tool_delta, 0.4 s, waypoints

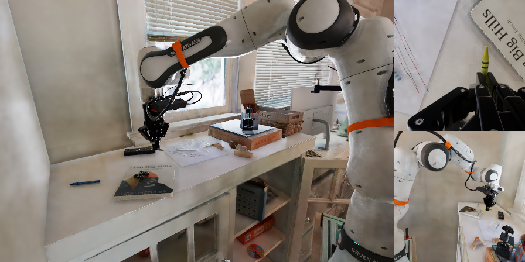R -160 262 681, 0 100 -4, -63 -3 -78, 7. Camera 332, -1 29 96, 100 2 0

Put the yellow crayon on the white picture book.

R600575506503496565493
